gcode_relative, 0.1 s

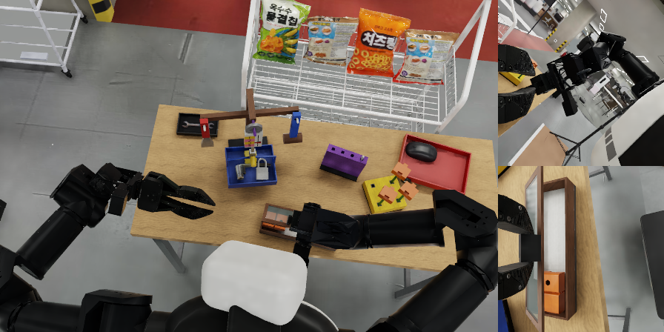R 356 -127 90, 29 -4 -96, 16 99 0, 36. L 310 124 312, -14 -98 -13, -73 19 -66, 21. Camera -8 16 1328, 39 2 -92, 9 -100 2

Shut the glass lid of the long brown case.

T1 G91 G1 X-2.4 Y0.9 Z-4.1 A-0.3 B-0.7 C-0.3 S32.0
T2 G91 G1 X0.0 Y0.0 Z0.0 A0.0 B0.0 C0.0 S22.1
